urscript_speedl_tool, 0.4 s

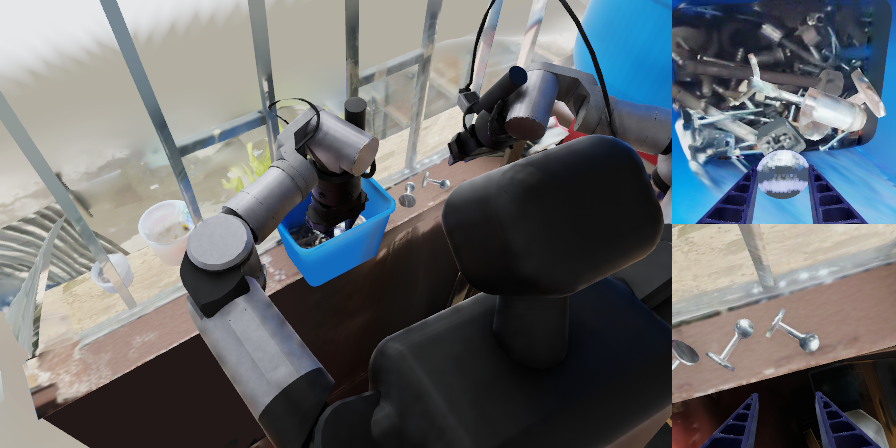R 276 731 774, -23 85 47, 94 6 35, 40. L 6 758 588, 1 99 15, 84 -9 53, 35. Camera 884, 0 78 63, 100 0 0

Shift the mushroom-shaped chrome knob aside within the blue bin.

speedl(in_tool([0.000, 0.000, 0.000, 0.00, 0.00, 0.00]), a=5) # right
rq_move(155) # right
speedl(in_tool([0.048, -0.044, -0.075, 0.15, -0.02, -0.71]), a=5) # left
rq_move(255) # left
